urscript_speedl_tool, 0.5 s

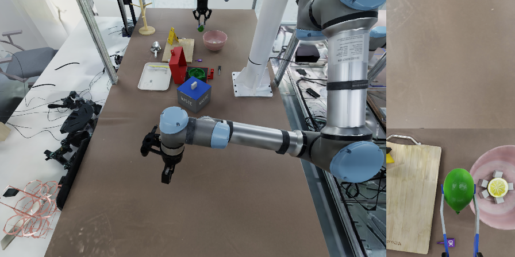R 61 749 1496, 0 100 -4, 100 0 7, 38. L -88 730 323, -11 99 -5, 24 7 97, 87. Camera 1005, 0 81 58, 100 0 0

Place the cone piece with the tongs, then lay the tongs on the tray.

speedl(in_tool([0.001, 0.013, -0.009, 0.00, 0.00, 0.00]), a=5) # right
rq_move(150) # right
speedl(in_tool([0.000, 0.000, 0.000, 0.00, 0.00, 0.00]), a=5) # left
rq_move(1) # left
